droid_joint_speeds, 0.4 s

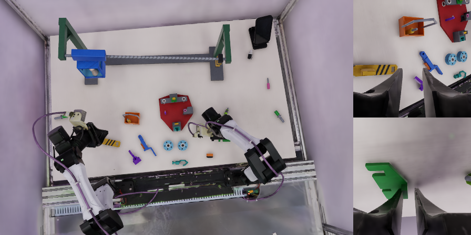R joints 30 93 45 -47 10 -53, 204 -252 16, 1 -19 -98, 99 -10 3, 18. L joints 26 60 50 -50 45 13, 240 293 184, 62 -48 -61, -19 -86 48, 27. Camera 40 21 1391, 19 -3 -98, -10 -99 1

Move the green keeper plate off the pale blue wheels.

[0.08, -0.22, 0.37, -0.61, 0.01, 0.08, 0.79, 0.00, 0.00, 0.00, 0.00, 0.00, 0.00, 0.68]
